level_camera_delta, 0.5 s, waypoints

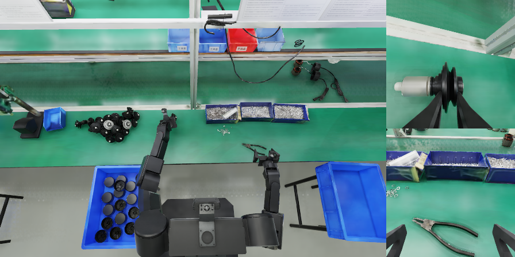R 443 1177 360, -2 35 94, 100 -2 3, 99. L -121 1231 593, 24 67 70, 94 -34 1, 17. Camera 1302, 1 92 39, 100 -1 0

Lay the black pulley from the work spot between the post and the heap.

R500500500 L487510509501499499483
